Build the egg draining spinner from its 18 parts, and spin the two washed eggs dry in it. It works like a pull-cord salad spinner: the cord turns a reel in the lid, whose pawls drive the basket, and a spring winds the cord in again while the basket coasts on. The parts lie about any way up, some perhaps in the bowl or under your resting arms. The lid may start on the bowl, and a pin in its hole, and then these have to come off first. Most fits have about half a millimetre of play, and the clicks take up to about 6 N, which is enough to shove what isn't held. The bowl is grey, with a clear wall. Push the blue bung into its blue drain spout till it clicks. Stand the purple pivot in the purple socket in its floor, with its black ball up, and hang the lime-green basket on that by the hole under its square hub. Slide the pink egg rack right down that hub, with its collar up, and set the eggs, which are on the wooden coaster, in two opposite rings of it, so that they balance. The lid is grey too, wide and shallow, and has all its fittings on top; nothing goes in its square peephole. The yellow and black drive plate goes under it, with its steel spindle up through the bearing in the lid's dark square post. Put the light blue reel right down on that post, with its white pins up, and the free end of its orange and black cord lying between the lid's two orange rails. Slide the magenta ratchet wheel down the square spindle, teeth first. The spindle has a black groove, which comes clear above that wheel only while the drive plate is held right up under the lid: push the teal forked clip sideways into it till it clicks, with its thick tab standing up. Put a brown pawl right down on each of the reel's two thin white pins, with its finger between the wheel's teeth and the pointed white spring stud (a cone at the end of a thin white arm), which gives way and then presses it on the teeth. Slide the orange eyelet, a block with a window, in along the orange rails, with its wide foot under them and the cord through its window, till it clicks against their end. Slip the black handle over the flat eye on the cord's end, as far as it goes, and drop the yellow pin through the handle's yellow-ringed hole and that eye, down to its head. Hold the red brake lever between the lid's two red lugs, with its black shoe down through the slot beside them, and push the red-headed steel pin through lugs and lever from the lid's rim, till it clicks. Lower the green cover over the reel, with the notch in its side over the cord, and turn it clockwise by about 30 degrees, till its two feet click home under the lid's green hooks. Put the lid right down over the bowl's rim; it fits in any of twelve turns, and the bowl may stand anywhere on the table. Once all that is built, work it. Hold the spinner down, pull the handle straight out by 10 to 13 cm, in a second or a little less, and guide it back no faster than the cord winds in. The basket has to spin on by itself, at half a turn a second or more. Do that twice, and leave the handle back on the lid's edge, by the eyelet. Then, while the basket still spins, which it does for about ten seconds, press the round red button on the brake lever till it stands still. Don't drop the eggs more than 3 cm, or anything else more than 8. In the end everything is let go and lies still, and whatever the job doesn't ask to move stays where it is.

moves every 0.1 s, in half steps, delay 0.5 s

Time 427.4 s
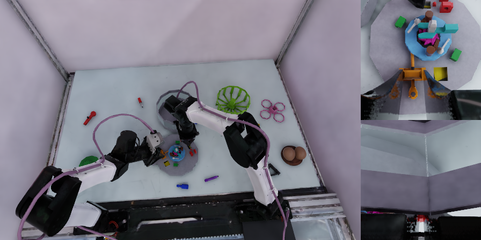C560 R502723348500600505596499527000 L477717336577551539545500411024

R491590489494498496500 L502496500
R491590489494498496500 L502496500
R493590489494498496500 L502496500
R491590489494498496500 L504496500
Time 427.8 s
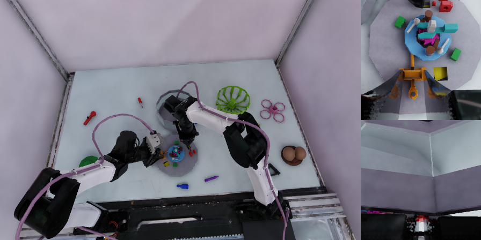C560 R501723347498600504596501527000 L476717336576552538545500411024

R491590489494498498500 L504496500
R491590489492498497500 L504496500
R491590489494498498500 L504498500
R493590489494498496500 L504496502
R493590489494498496500 L502498502
R493590489494498496500 L504498502
R493590489494498496500 L504496502
R491590489494498496500 L504496502
R491590489494498496500 L504498502
R491590489494498496500 L502498502
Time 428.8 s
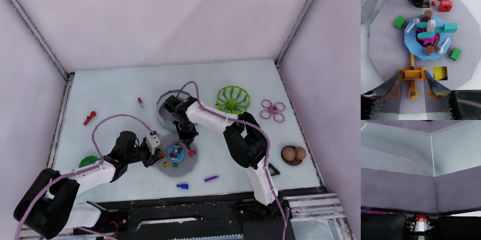C560 R501723347498600504596501527000 L476717335577551538545500411024

R491590489492498497500 L502498502
R491590489492498497500 L502498502
R491590489494498496500 L504498502500500498532
R493590489494498496500 L504498502500500498532
R493590489494498496500 L502498502500500500527
R493590489494498496500
R493590489494498496500 L498504502
R491590489494498496500 L498504504
R491590489494498496500 L496504504
R491590489492498495500 L496502504
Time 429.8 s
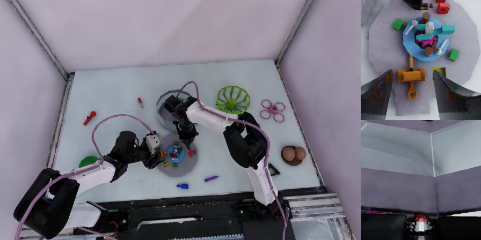C560 R501723347498600504596501527000 L477717335578550538544500410054

R491590489492498497500 L496500504
R491590489494498498500 L498500504
R491590489494498496500 L498500504
R493590489494498496500
R493590489494498496500
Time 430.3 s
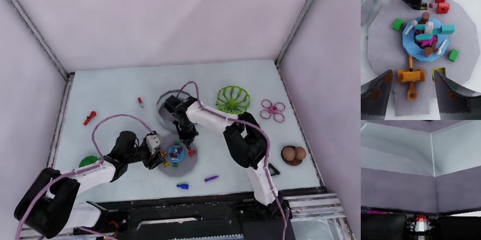C560 R501723347498600504596501527000 L477717335578550537543499410054

R491590489494498496500
R493590489494498496500
R491590489494498496500
R491590489494498496500
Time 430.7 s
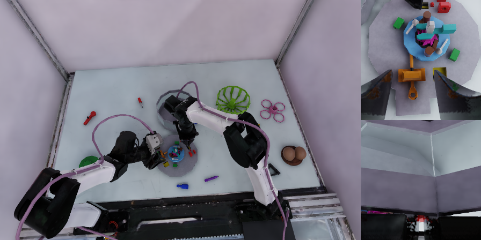C560 R501723347498600504596501527000 L476717335577551538544500410054

R495568492494500498500 L494490498
R496544496496500498500 L490480495
R498522498498500500500 L481464488
R498500500500500500500 L477448486
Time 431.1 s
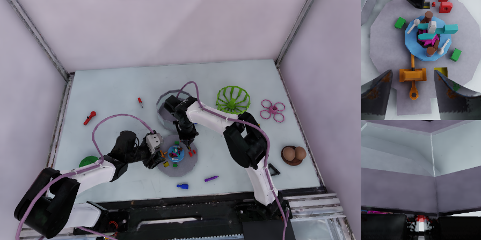C560 R501723347498600504596501527000 L476717336577551538545500411054

R498490498 L483458487
R498478498 L493478485500506498500
R498470498 L499502482496508500500
R496460500 L501510482496508500500
R504444500504504502500 L503506486498508500500
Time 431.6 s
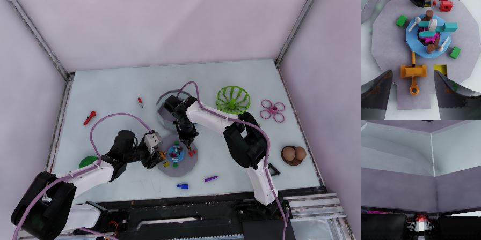C560 R501723347498600504596501527000 L474715336576552539546500411054

R514432497506510504500 L505504488498508500500
R539426487508520505500 L503504488498506500500
R558416483512526505500 L503504492
R574416476514532503500 L500502496
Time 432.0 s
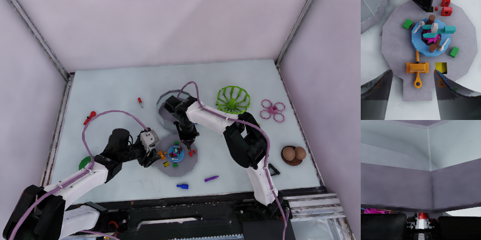C560 R502722346500600502596500527000 L472710336576551541547501412054

R582428479514536503514
R586446479514540499511
R584460477512538497510
R584470479514540497520
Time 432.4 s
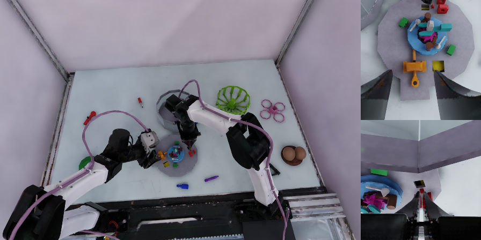C560 R505718344501600501597499524000 L472710334577551539545500411054

R586476479514540497520
R582480481514538497515
R581482487516538497522
R581486487518538497521
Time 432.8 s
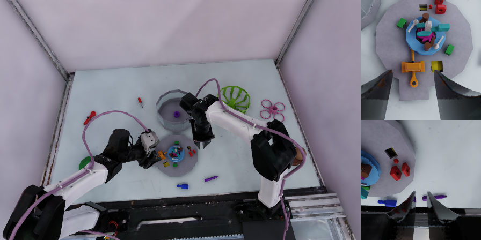C560 R517709338500600504600500508011 L473710334577551538544500410054

R581490487518538497515
R583490487518538497500
R583488491520538498500
R579492490518536497500
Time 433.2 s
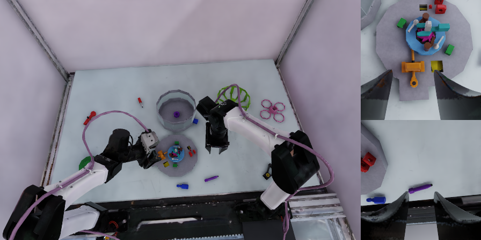C560 R530707332503600504599497489033 L473710334577551538544500410054

R583492487516536495500
R586494485516536495500
R586496483515536493500
R588502477513536493500
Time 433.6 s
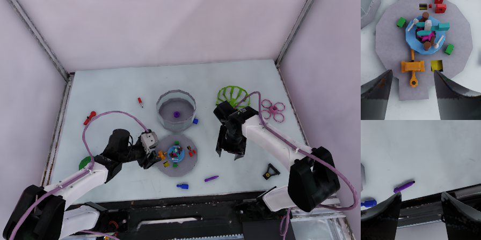C560 R543707327505600506596497471051 L473711334577551538544500410054

R588508475511534491500
R588512473509532491500
R584520473507528491500
R578524478507522491500
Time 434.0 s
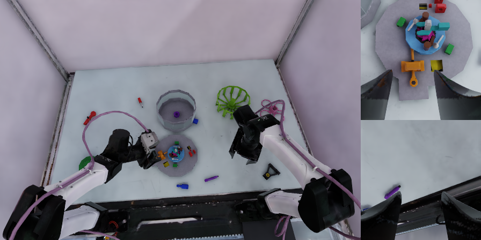C560 R555706324507599510588499453051 L473711334577551538544500410054

R568526483507516491500
R559522493509512491500
R548514504513506491500
R542512507513504491500
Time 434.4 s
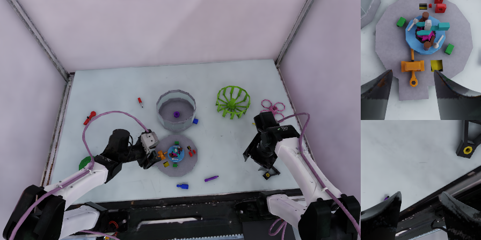C560 R567708319510599512576500435051 L473711334577551538544500410054

R535510509513502491500
R531508511511502491500
R529508510511502491500
R527506512511502493500
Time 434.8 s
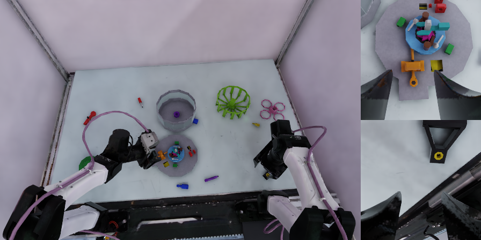C560 R576712314512599509567498426051 L473711334577551538544500410054

R527506510511502493500
R527506510509502493500
R523504512509498493500
R517500513509498493500
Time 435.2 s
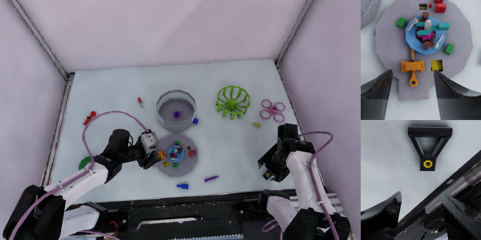C560 R580714313514599510564499423051 L473711334577551538544500410054

R513498515509496493500
R511498515509496493500
R511498513509496493500
R511498513509498493500
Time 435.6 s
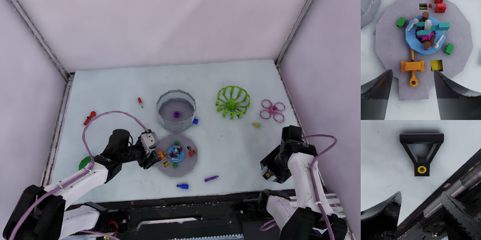C560 R582716312515598510561499421051 L473711334577551538544500410054

R511498511506498495500
R509498509504498494500
R508500505
R506500502
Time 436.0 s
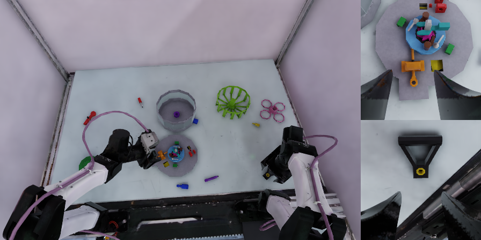C560 R583716312515598510561499421051 L473711334577551538544500410054

hold
hold
hold
hold
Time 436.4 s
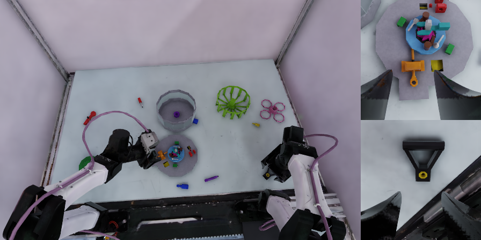C560 R583716314516598514562501422051 L473711334577551538544500410055

R498512498
R500524498
R502534500
R504534504
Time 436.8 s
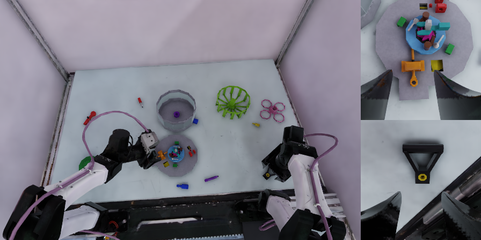C560 R584716314518597514563500422051 L473711334577551538544500410055

R505524508
R505518510504502500500
R505516510
R503516508
R502516506
R502516506
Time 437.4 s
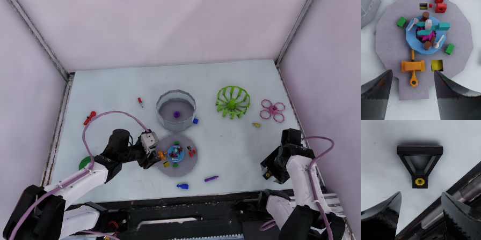C560 R584720313517598513563499422051 L473711334577551538544500410055

R502516506
R502516504
R500512504
R500506504
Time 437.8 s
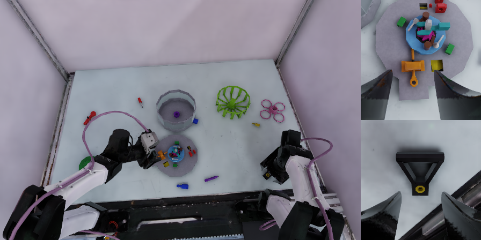C560 R585723314518597514562500422051 L473711334577551538544500410055

R500504504
R498502504
hold
hold
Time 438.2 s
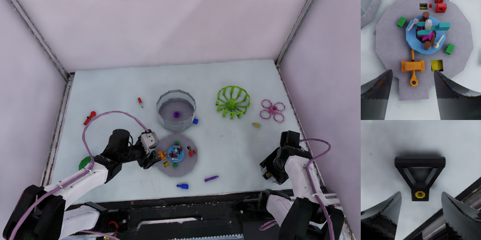C560 R585725314518597514562500422051 L473711334577551538544500410055

hold
R498502500500500502460
R496502500500502502460
R496502500500502502471
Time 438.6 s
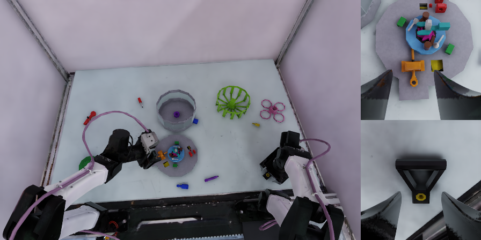C560 R585725315518597514562500422051 L473711334577551538544500410055

R496500500500502502489
R498500500500500502489
R498500500500502502489
R498490500 L474488500496486502500
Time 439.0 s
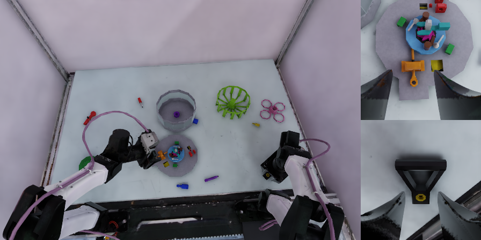C560 R585726315518597514562500422032 L473711334577551538544500410055

R498480500 L446478498490470503500
R492460499500498502490 L420468498486458505500
R488440501 L410468495477452506500
R490442503 L435492489475464506500
R471436508504482500490 L435494489471464508500
R448438502500466500490 L431486490473462508500
